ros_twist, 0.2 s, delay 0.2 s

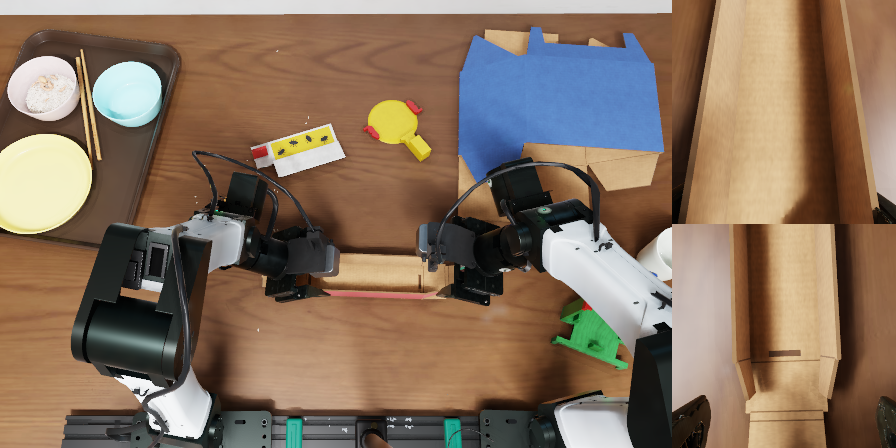R 240 -110 69, 1 48 -88, 100 -9 -4, 76. L 244 76 17, -8 -73 -68, -100 8 3, 61. Camera 18 52 908, 33 1 -94, 0 -100 -1

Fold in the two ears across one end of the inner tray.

right_twist: {linear: {x: 0.002, y: -0.004, z: -0.059}, angular: {x: 0.00, y: 0.00, z: 0.00}}
right_gripper: {position: 0.076}
left_twist: {linear: {x: -0.001, y: -0.003, z: 0.000}, angular: {x: 0.00, y: 0.00, z: 0.00}}
left_gripper: {position: 0.061}
